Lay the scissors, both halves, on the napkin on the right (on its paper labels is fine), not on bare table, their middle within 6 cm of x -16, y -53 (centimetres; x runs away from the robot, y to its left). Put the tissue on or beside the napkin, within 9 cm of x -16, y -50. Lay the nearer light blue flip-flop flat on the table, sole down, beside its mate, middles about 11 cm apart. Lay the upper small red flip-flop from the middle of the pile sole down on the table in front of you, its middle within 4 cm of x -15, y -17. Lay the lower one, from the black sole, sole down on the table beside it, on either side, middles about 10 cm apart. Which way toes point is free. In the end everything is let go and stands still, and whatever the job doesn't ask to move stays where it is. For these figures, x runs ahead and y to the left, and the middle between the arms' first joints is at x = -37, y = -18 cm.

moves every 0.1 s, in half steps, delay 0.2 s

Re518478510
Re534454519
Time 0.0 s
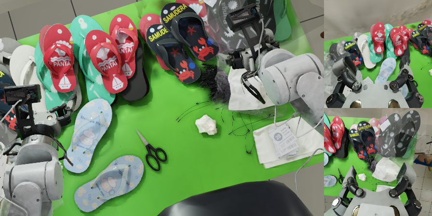C581 R551742325477581554592501538121e623716245 L433739293490559580599500512120e426723168

R503498503e538442525
R503498503e534440524
R505498504e532436523
R505498504e528434524
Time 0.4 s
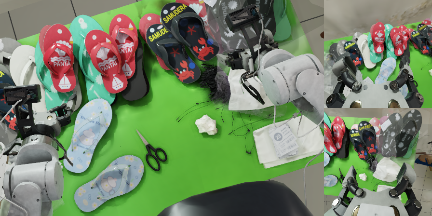C581 R550742324476581553592502538121e628708249 L433739293490559580599500512120e426723168

R512496508e530424524
R515496507e530416524
R517500506e526410523
R520502504e522406522
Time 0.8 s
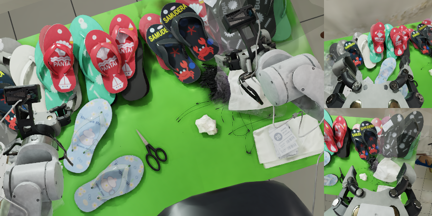C581 R548742324475581553591502541121e632697253 L433739293490559580599500512120e426723168

R520504502498506499500e520396523
R518504502498506499500e515382526
R524504504498508499500e512368527
R530506505498510499500e512376523
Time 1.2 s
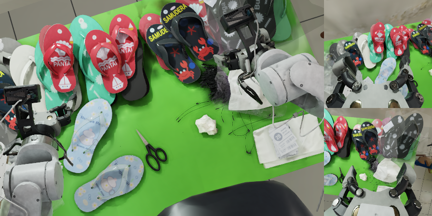C581 R547741324474581553591501542121e634689256 L433739293490559580599500512120e426723168

R537506508498512499500e513388517
R546508508499514497500e513400511
R549508510499516497500e513412504
R553508511499516497500e515424501
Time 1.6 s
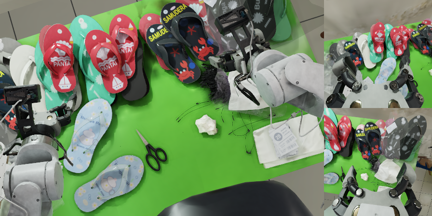C581 R544741323472581552589502545121e633683259 L433739293490559580599500512120e426723168

R553508511498518499500
R553508511498518499500
R544510508498514499500e513456494
R538510506498514499500e509458497
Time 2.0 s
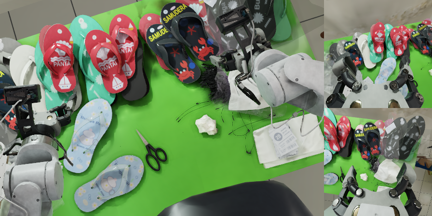C581 R546741324473580553590501544121e634678260 L433739293490559580599500512120e426723168

R538506506498514499500
R540506507498514499500
R541508505496514501500
R528508503497510501500
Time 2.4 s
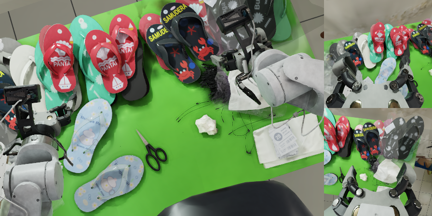C581 R547741324474580554591501542121e634675260 L433739293490559580599500512120e426723168

R518508502498506499500
R511508497
R507504498
R504504499
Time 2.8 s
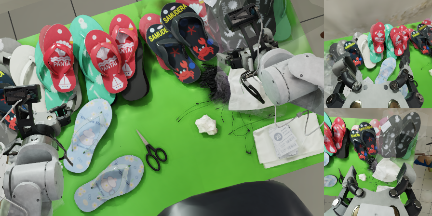C581 R550742325476581554592501539121e635674259 L433739293490559580599500512120e426723168

R503502499
R502502501
hold
R487508487497498497495
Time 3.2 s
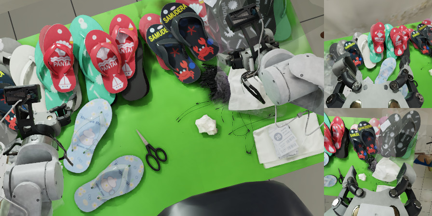C581 R550742325477581554592501538121e634674260 L433739293490559580599500512120e426723168

R474516475493496496495
R445530449488490492487
R428542430482488490490
R411554412478484489482
R409558410477484486487
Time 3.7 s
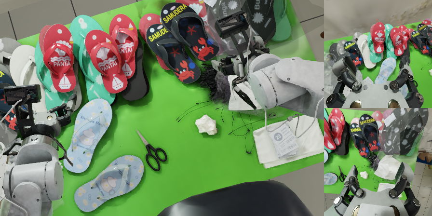C581 R542747316479586546591500542108e627674266 L433739293490559580599500512120e426723168

R408560407478484484481
R407558411478484484487
R409554416480484485481
R413550425483482482486
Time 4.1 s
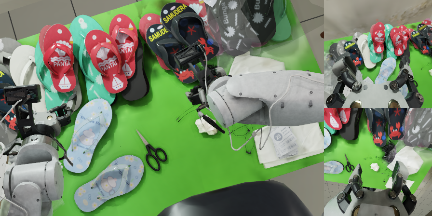C581 R523759297483595527586501551085e608675277 L433739293490559580599500512120e426723168

R409554416480484483480
R409556412480484485487
R415560413477484486481
R418562417477486486487e368520480
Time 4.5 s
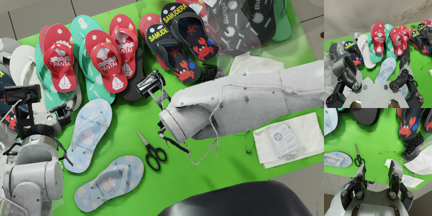C581 R505770281492599513580498561062e580673283 L433739293490559580599500512120e426723168

R438566438485490489488e390522475
R456568461494492494494
R480562477495498496500
R491552482
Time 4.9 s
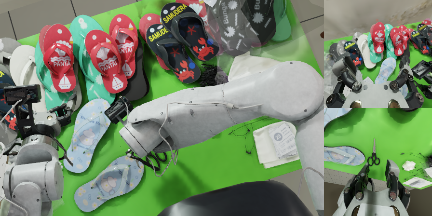C581 R492782269499600501575500566046e560678280 L433739293490559580599500512120e426723168

R498530493e483508493
R498512493e489496496
hold
hold
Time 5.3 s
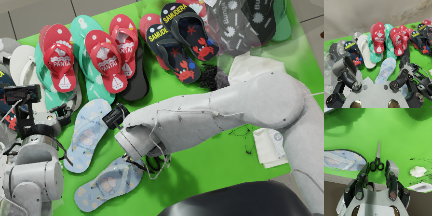C581 R491789266500600499575500566045e556682278 L433739293490559580599500512120e426723168

hold
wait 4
R502516501
R502534501
R503540497
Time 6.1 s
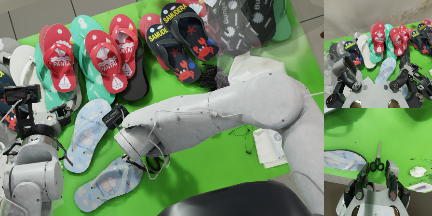C581 R491789267499600500575500567045e555682278 L433739293490559580599500512120e426723168

R504536495
R501522496500500500460
R502510494500500500460e490496497
R502502494500500500468e492492499
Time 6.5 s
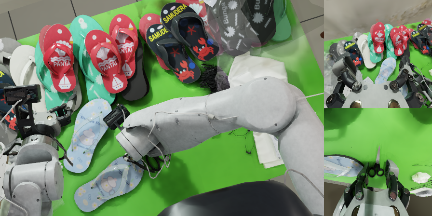C581 R491796267499600500575500567032e554685277 L433739293490559580599500512120e426723168

R504500501501500498485
R503500499499500497485
R503500499500500500485
hold
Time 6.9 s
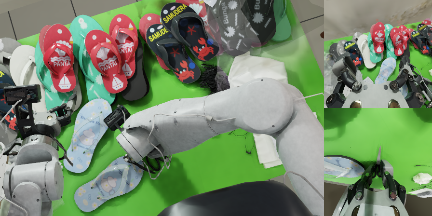C581 R491796267500600500575500567016e553685276 L433739293490559580599500512120e426723168

hold
hold
hold
R500482500
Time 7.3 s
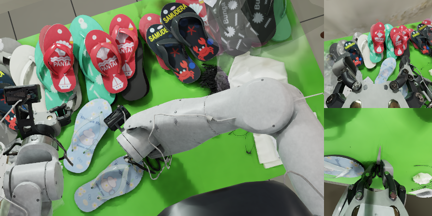C581 R491796267499600500575500567016e554684277 L433739293490559580599500512120e426723168

R500462500
R514438502500504500490
R530426504500510500490
R567444507499532502490e581466530
R597468506499552502490e603472527
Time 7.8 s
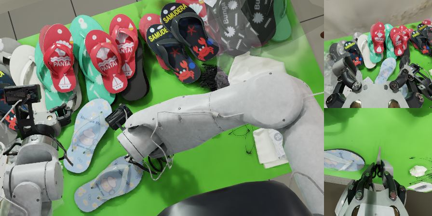C581 R495786267501600500577499564016e560679280 L433739293490559580599500512120e426723168

R625486505500558500490
R631492505500558500490
R635496504498560499490e635494498
R633496503500560500490e636492483
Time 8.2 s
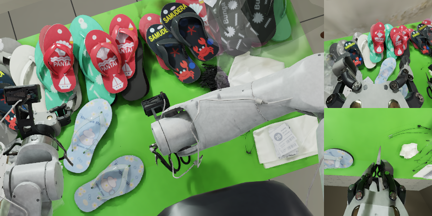C581 R517781268499600500596501527016e582674283 L433739293490559580599500512120e426723168

R633496503500562500490
R634496501498562499490
R633496503500562500490e623470445
R632496503500562500490e616466433
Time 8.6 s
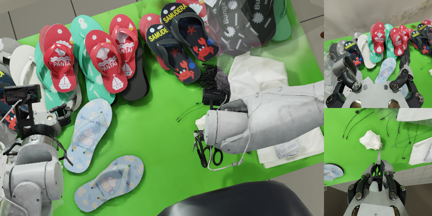C581 R545781269500600500598500482016e609672277 L433739293490559580599500512120e426723168

R635494506501560498490
R633494505500562500490
R629494504499564502490
R628496506502564501490
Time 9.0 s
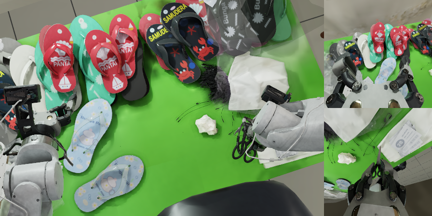C581 R572780270500600500581500442016e633670260 L433739293490559580599500512120e426723168

R603502506502554501490e564524374
R578508504502546501490
R553524507502526501490
R532538506500512500490
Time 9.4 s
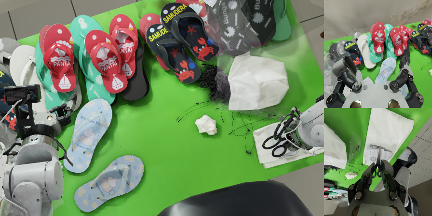C581 R594781270500600500553500415016e648673238 L433739293490559580599500512120e426723168

R517542499
R509538497
R506522496499498497530
R505508497501498498530
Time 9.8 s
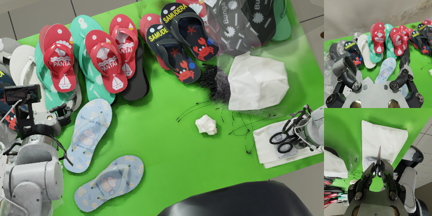C581 R597788272499600500548501412016e648673237 L433739293490559580599500512120e426723168

R503502499500500500523
R501502498500500500506
hold
hold
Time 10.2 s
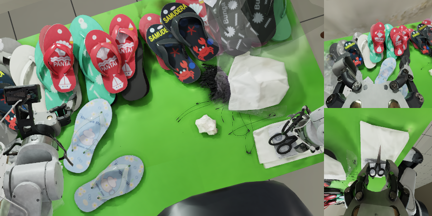C581 R598789271500600500549500413044e648673238 L433739293490559580599500512120e426723168

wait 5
R498482499
R498464499
R479456508501492503500
R463460511501482503500
R432476516501462503513
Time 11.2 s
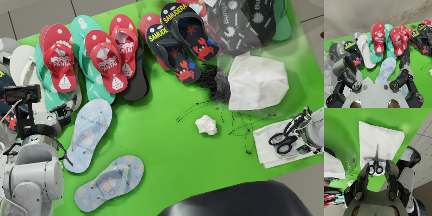C581 R597784270501600500551499414044e648673238 L433739293490559580599500512120e426723168

R408492518501448503513
R394502514500438500517
R393506512500436500511
R392506515500436500516
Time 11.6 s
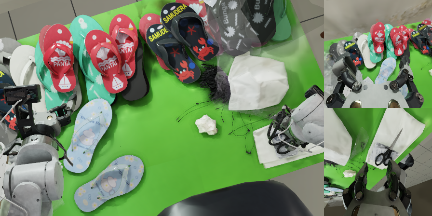C581 R581782273500600500577500436060e639669252 L433739293490559580599500512120e426723168

R394504516500436500511e375470607
R394504516501436498516e362466594
R396502521503436497511
R395504520502436501516
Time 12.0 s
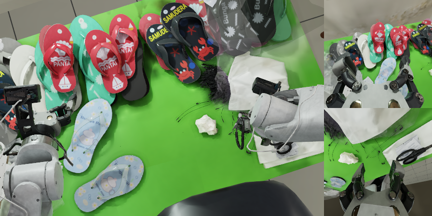C581 R559783276500600499597500477079e617665273 L433739293490559580599500512120e426723168

R398504515500438500511
R422506513501452498511e385476524
R444508511502464501506e406476512
R472516514503480499500
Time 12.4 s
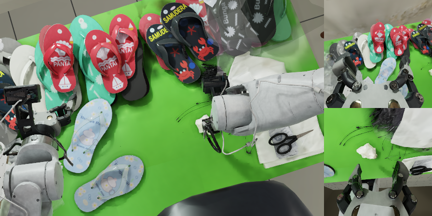C581 R539784278499600499598501519096e594662283 L433739293490559580599500512120e426723168

R484522512503494499500
R493518502
R498506499
hold
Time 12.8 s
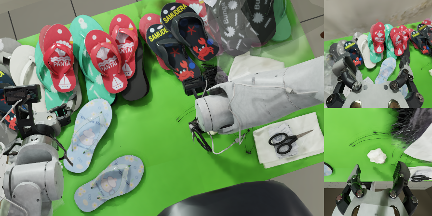C581 R534787280500600500596500528099e584662284 L433739293490559580599500512120e426723168

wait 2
R499518504
R496538505
R499544502
R502538501
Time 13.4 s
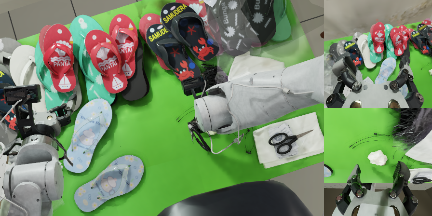C581 R534791281499600501596501528099e582664284 L433739293490559580599500512120e426723168

R503522499498500499460
R501508498498500499460
R500500500500500500460
R500500500500500500460
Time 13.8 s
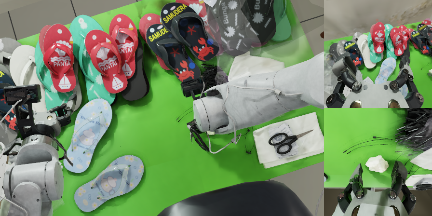C581 R534796281499600500596501528068e580668284 L433739293490559580599500512120e426723168

R501500498500500500460
R501500498500500500460
R501500498500500500460
hold
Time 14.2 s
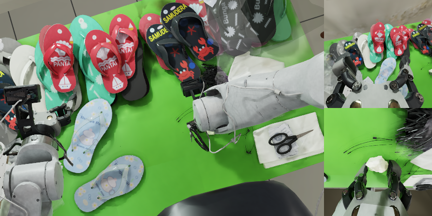C581 R534796281499600500596501528058e581668284 L433739293490559580599500512120e426723168

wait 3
R503482499
R503466499
R511458499502512501490
R521458494502524501490
R535472484500540500490
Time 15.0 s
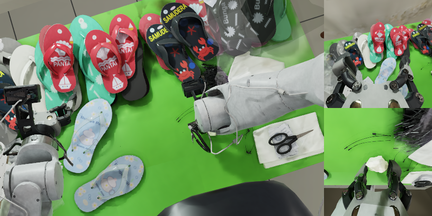C581 R535791280500600500597500525058e584666284 L433739293490559580599500512120e426723168

R540482479500554500490e561498493
R549492472497558501490e564504489
R554496471499558502490
R557496472500560500490
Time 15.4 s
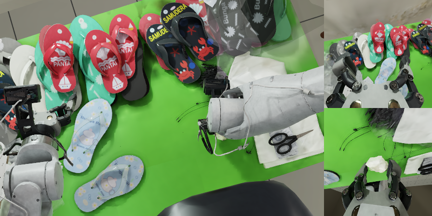C581 R544787276500600500599500489058e597665282 L433739293490559580599500512120e426723168

R557498466498560499490
R557498468498560499490
R557500468498560499490
R557500468499560502490
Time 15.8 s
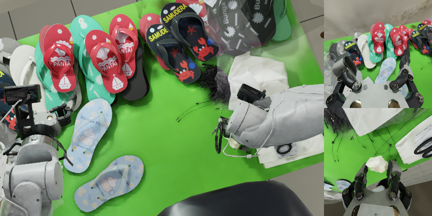C581 R555786270500600501585500447058e611667277 L433739293490559580599500512120e426723168

R557500468499560502490
R545504472498552499490
R531508481498542499490
R521520486500524500490
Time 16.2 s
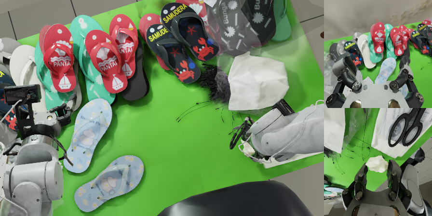C581 R566786265500600501555501417058e623669270 L433739293490559580599500512120e426723168

R519532487500512500490
R513536494
R507536498
R502522501500500500521
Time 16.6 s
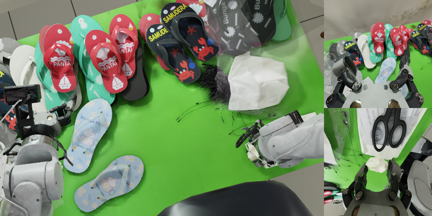C581 R569791263500600501545501411058e626672268 L433739293490559580599500512120e426723168

R499508502500498500521
R499500504500500500517
hold
hold
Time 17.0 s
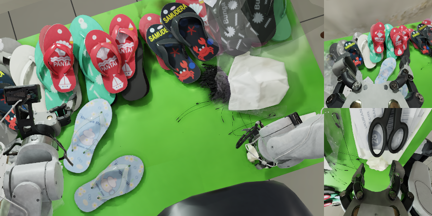C581 R570794262500600500545500411077e625673269 L433739293490559580599500512120e426723168

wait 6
R500484500 L507510485495508503500
R500468500 L514520471488514505500
R492448506501492498500 L525540441478526510500
R485436514503486499500 L538552422470538514500
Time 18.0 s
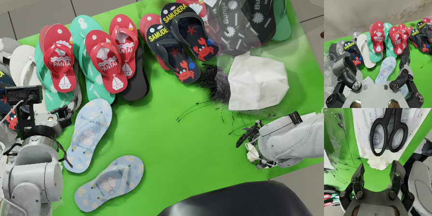C581 R570791263500600500545500411077e626671268 L435741291494562578600502507120e424721166

R464440534505466497514 L543564405463544515494
R449450547508450494514 L545566399461548517494
R448458550510450495516 L547568395461550517493
R454464544508456494509 L547568395461550517500
